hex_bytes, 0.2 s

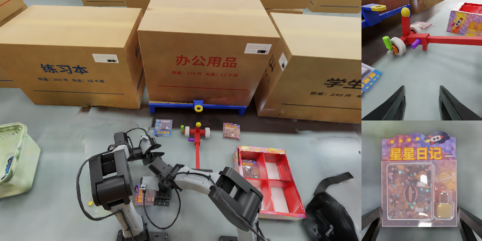R -98 846 252, -41 91 -1, -4 0 100, 98. L -93 768 425, 86 35 37, 40 0 -92, 44. Camera 863, 1 79 62, 100 -1 0

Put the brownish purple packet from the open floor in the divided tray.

8018058048008008006AF8008008008008008008B9
